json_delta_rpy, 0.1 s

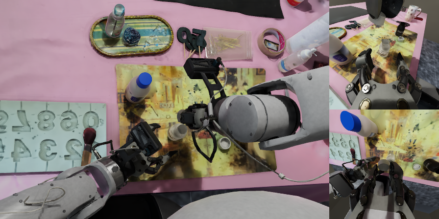R 297 -58 146, 22 19 -96, 8 -98 -18, 32. L 254 -23 68, 46 -86 -22, -86 -49 12, 64. Camera 157 210 849, 21 -29 -93, -8 -96 28

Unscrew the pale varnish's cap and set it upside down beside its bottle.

{"right": {"position": {"x": 5.6, "y": 1.7, "z": 7.4}, "rotation": {"roll": 3.5, "pitch": -5.4, "yaw": 4.4}, "grip": 0.17}, "left": {"position": {"x": 7.0, "y": 3.6, "z": 13.1}, "rotation": {"roll": -3.7, "pitch": 5.6, "yaw": 0.1}}}
